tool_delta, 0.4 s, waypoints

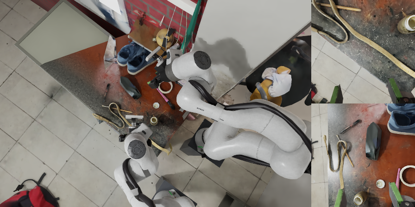R -2 972 352, -49 86 11, 56 21 80, 64. L -111 1140 100, -14 96 24, 99 13 8, 67. Camera 1373, 1 97 23, 100 -1 0

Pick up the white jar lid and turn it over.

R519490508504500502499 L545539551493495522499
